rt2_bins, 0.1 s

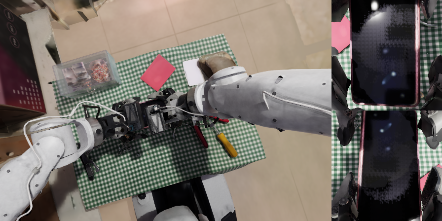R 398 -41 149, 7 74 -67, 100 -4 6, 93. L 396 9 133, 2 -73 -69, -99 5 -9, 110. Camera 374 -71 683, 3 0 -100, -29 -96 -1

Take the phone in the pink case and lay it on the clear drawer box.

0 128 128 128 128 128 128 143 127 121 131 117 128 126 29
